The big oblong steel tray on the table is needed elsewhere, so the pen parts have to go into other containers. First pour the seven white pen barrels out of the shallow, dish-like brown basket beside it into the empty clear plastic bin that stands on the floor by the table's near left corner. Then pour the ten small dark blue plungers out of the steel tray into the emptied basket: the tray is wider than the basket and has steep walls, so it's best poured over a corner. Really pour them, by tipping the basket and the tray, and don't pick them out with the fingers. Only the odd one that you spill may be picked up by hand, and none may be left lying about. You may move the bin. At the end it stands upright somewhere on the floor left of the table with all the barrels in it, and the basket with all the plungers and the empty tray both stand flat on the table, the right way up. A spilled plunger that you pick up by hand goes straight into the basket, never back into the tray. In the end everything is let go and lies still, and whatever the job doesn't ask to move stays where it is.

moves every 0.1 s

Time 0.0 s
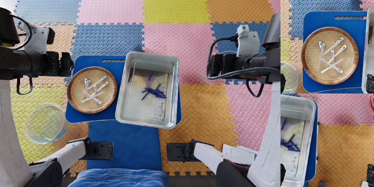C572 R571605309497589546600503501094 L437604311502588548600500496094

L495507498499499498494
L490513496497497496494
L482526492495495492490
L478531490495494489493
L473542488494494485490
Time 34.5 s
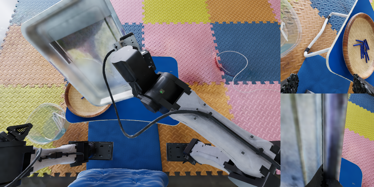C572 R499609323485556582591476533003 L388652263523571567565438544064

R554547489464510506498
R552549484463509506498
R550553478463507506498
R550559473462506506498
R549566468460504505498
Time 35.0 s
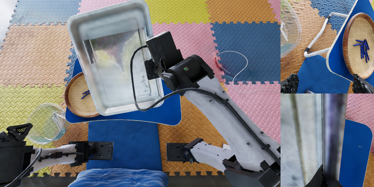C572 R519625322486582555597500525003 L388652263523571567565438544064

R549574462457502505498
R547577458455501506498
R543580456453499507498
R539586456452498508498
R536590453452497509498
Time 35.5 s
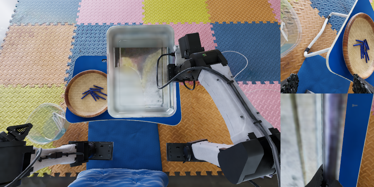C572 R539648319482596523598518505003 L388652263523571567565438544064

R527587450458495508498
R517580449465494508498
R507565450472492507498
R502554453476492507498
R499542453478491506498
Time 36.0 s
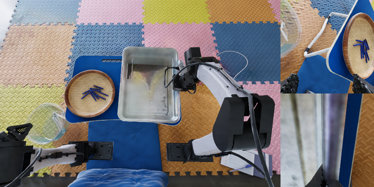C572 R548672314481598503598519497003 L388652263523571567565438544064

R500535451477492505498
R499526451477492505518
R499520451477492505518
R501516449477492504533
R506516447476492501521
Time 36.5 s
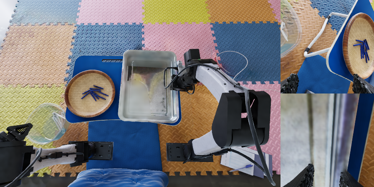C572 R546674316475597505597525498034 L388652263523571567565438544064

R510510446475492499515
R513504448475492498506
R518491450475492498500
R522480449475492498500
R528471447474492498500
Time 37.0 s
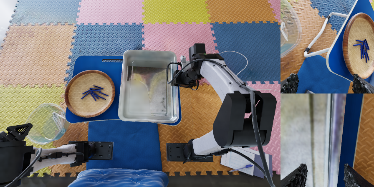C572 R549667320475596508597526497044 L388652263523571567565438544064

R532465445473491498500
R532469443472490498500
R530477440470490498500
R523491435469489498500
R518500434469489499500
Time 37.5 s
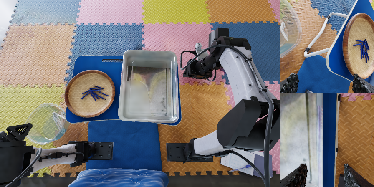C572 R559651323476596510597525497044 L388652263523571567565438544064

R512509435469489499500
R508512438470490499500
R506514442471490499500
R505514443472491499500
R505514445472491499500
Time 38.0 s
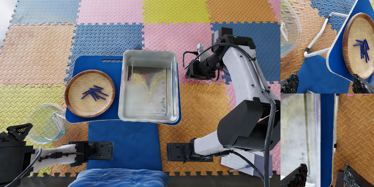C572 R561650320476597507597524498044 L388652263523571567565438544064

R505515445472491499500
R504514447473492500500
R501512451476493501500
R497507456479495502500
R495503461482497503500
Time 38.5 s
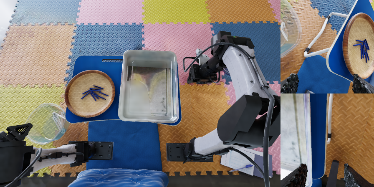C572 R563653315479598496598521502044 L388652263523571567565438544064

R494501465484498503500
R494501471486500503500
R495499476489500502500
R496498482492501502500
R497498487494501501500
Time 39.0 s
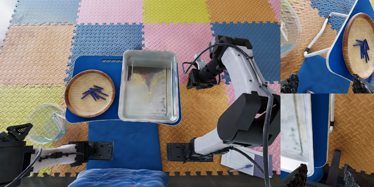C572 R562654308477596485597523501044 L388652263523571567565438544064

R498498492496501501500
R499498497
hold
hold
R500499503
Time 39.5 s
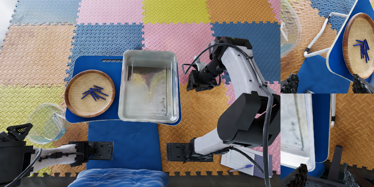C572 R562653306477595482597524500044 L388652263523571567565438544064

R500499503
R500499503
R500499503
R500499503
R500499503
R500499503
R500499503
R500499503
R500499502
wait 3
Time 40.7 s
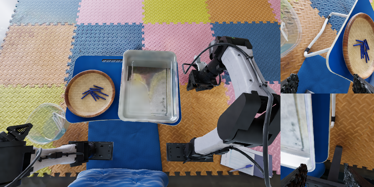C572 R562653306477596482597524499044 L388652263523571567565438544064

hold
hold
hold
hold
hold
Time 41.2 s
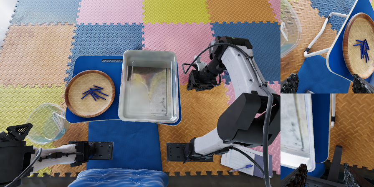C572 R562653306477596482597524499044 L388652263523571567565438544064

done
